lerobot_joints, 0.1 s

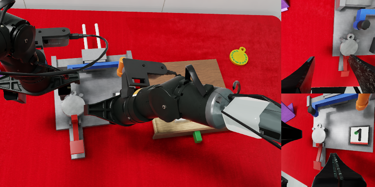R joints 42 97 -51 15 19 24, 278 -34 94, 33 39 -86, 11 -92 -38, 0. L joints -31 106 -76 -3 60 -33, 323 106 101, 7 0 -100, 6 -100 0, 74. Camera 4 4 690, 46 -17 -87, -11 -99 13
{"right_j1.pos": 42.2, "right_j2.pos": 97.3, "right_j3.pos": -50.8, "right_j4.pos": 14.8, "right_j5.pos": 18.9, "right_j6.pos": 23.7, "right_grip.pos": 0, "left_j1.pos": -30.6, "left_j2.pos": 106.2, "left_j3.pos": -75.8, "left_j4.pos": -3.2, "left_j5.pos": 59.8, "left_j6.pos": -32.8, "left_grip.pos": 74}

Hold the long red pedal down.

{"right_j1.pos": 48.7, "right_j2.pos": 95.4, "right_j3.pos": -44.3, "right_j4.pos": 19.9, "right_j5.pos": 4.2, "right_j6.pos": 22.8, "right_grip.pos": 0, "left_j1.pos": -35.8, "left_j2.pos": 111.1, "left_j3.pos": -81.5, "left_j4.pos": -2.6, "left_j5.pos": 60.7, "left_j6.pos": -38.5, "left_grip.pos": 74}
